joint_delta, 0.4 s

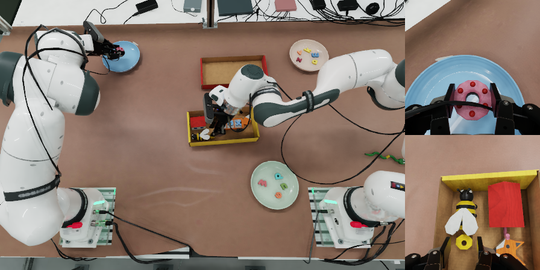R joints 160 -79 -103 -117 -74 127 -3, 311 -3 64, -22 35 -91, 98 9 -20, 40. L joints 145 -54 -131 -100 -107 117 119, 747 460 82, 46 -58 -67, -79 -62 0, 47. Camera -12 26 938, 33 2 -94, -1 -100 -2

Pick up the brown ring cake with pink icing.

R435521599473561408479501 L429613549399589501331460
